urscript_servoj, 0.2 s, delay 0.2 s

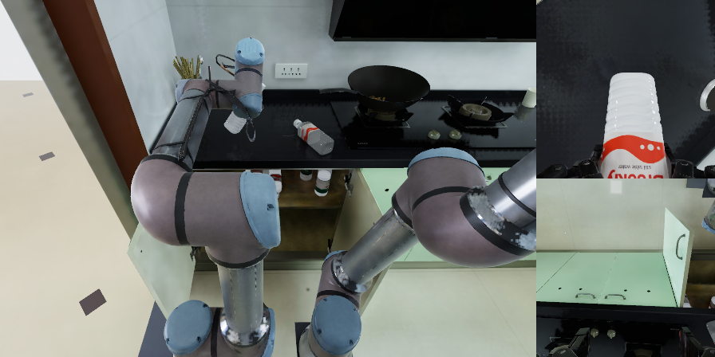R joints -20 -75 0 -11 -61 -109, 146 -548 397, 49 -11 -87, 5 99 -10, 88. L joints -91 -95 -83 -57 97 41, 659 63 129, 58 11 -81, 49 74 45, 59. Camera -255 -2 583, 75 -2 -66, -2 -100 1
servoj([-0.3493, -1.3026, -0.0069, -0.1871, -1.0613, -1.9044]) # right
rq_move(0) # right
servoj([-1.5926, -1.6512, -1.4453, -0.9933, 1.6988, 0.7144]) # left
rq_move(83) # left

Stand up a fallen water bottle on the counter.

servoj([-1.5457, -1.4450, -1.7741, -0.6527, 1.5641, 0.0938]) # left
rq_move(199) # left
